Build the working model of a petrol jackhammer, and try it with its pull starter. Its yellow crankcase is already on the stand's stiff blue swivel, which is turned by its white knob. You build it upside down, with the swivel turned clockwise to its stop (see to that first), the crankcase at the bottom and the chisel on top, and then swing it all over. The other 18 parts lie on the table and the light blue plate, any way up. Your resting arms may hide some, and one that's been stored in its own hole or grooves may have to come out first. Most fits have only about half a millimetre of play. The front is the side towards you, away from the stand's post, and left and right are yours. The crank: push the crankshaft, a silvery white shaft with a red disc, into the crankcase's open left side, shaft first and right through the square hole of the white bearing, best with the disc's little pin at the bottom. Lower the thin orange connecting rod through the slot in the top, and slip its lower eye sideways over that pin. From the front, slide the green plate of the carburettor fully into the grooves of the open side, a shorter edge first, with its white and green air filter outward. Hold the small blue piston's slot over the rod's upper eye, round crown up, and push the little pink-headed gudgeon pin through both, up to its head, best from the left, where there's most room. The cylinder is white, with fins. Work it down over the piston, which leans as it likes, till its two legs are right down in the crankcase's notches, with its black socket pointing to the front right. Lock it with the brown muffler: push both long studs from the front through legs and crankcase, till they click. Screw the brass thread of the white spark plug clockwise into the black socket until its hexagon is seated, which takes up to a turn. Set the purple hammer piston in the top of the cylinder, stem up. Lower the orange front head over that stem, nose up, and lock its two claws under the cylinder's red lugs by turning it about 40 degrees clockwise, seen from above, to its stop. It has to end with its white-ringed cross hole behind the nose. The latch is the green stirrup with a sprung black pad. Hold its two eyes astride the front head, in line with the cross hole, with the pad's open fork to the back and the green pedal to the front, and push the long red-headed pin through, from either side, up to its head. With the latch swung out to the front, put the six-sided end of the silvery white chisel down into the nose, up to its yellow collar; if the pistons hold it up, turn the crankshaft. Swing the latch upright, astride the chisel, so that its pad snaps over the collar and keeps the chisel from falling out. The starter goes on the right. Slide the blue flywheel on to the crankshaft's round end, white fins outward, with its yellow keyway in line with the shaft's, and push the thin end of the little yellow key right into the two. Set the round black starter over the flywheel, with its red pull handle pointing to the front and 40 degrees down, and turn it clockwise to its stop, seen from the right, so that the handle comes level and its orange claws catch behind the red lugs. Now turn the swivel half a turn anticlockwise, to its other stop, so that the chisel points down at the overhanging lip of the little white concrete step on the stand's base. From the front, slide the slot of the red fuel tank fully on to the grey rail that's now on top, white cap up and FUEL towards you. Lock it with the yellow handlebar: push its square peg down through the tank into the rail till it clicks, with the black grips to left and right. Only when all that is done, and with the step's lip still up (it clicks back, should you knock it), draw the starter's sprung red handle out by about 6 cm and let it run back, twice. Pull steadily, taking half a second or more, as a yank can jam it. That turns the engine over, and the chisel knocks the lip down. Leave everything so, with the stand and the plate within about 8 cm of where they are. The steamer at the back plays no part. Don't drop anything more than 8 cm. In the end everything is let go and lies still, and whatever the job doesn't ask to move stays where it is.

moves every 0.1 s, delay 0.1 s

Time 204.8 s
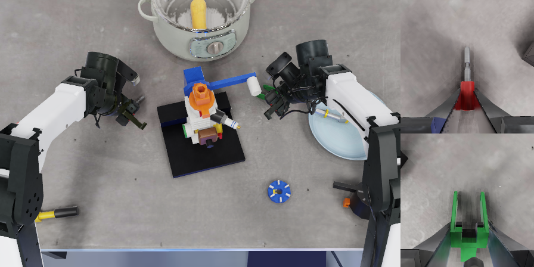C566 R544716371467588535572500569034 L457718364521591535576507436013

hold
hold
R500484499 L501484499
R500468498 L503468499500502500490
R501449493500501499490 L511452494499509498490
